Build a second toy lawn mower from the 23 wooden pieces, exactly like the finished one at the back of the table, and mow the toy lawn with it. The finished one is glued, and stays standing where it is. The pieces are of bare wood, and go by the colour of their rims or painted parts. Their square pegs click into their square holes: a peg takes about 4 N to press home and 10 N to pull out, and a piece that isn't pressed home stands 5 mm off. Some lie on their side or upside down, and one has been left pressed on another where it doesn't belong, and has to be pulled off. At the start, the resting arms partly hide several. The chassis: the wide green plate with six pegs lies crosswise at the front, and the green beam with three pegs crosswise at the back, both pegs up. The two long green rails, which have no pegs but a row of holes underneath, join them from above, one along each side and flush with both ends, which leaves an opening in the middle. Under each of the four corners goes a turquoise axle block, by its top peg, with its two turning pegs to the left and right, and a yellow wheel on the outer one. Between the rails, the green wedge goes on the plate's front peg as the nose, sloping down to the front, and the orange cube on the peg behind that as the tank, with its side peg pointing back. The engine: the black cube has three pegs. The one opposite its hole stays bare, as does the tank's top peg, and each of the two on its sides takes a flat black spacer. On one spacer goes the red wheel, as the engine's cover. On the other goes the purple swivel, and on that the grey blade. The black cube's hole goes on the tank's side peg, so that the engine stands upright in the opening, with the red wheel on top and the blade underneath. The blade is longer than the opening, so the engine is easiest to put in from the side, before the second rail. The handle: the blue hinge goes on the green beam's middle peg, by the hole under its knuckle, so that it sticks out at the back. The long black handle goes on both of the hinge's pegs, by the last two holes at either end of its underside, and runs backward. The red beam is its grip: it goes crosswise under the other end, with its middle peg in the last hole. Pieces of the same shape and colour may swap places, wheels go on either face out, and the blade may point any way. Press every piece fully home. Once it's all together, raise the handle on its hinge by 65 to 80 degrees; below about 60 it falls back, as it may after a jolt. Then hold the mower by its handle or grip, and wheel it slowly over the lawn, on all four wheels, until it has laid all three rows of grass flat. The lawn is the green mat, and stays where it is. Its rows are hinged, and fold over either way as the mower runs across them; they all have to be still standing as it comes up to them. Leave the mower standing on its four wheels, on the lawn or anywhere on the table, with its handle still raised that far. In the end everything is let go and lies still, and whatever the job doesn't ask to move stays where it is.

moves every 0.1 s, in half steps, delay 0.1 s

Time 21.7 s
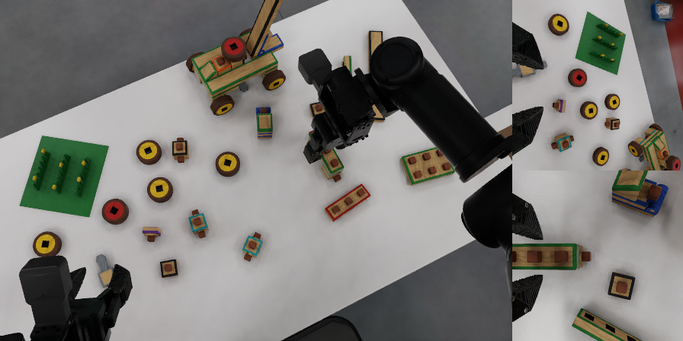C572 R535740337501600500591499543046e581654290 L435698275493579561600501510048e414674174

R498478500e518474511
R511458505
R507444504
R501462504
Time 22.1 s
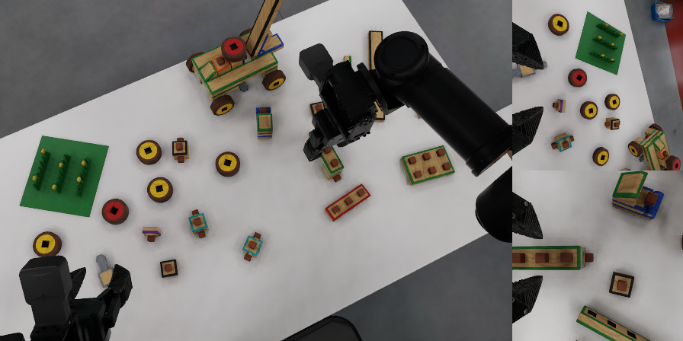C572 R535732337500600500591500542047e583651291 L435698275493579561600501510048e414674174

R501488504
hold
hold
hold
R522504520513508514533
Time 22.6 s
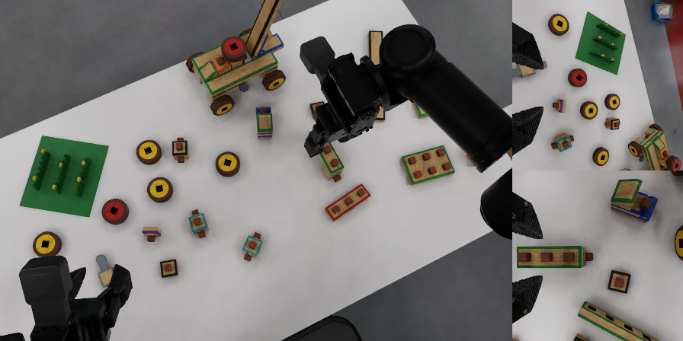C572 R535731337500600500591500542047e588651289 L435698275493579561600501510048e414674174

R541508540528516526533
R561510578545506532526
R552510596553490534511
R534502567538488522500e577492458
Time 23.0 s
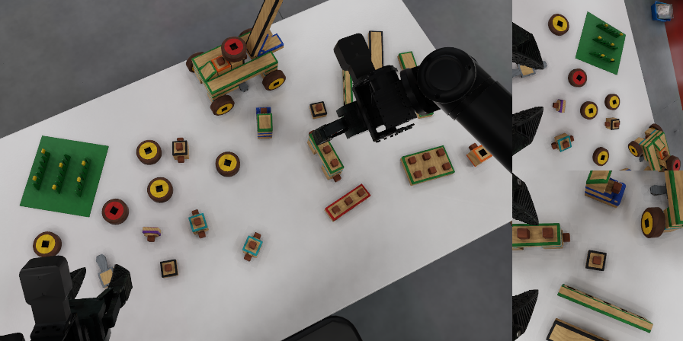C572 R541732352478594528591509541079e604652282 L435698275493579561600501510048e414674174

R536504546534472513500e567480464
R520504526523472508500
R536512528530462506500
R537510509534438503500
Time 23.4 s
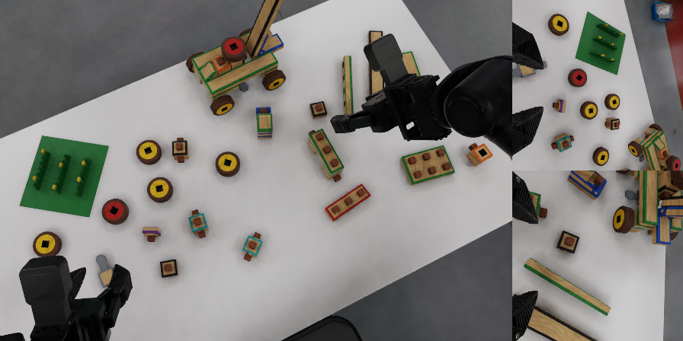C572 R545732362462582542579506561079e617648276 L435698275493579561600501510048e414674174

R560520474530426489500
R569520441517424475500
R578518423509426465500
R592512416501430457500
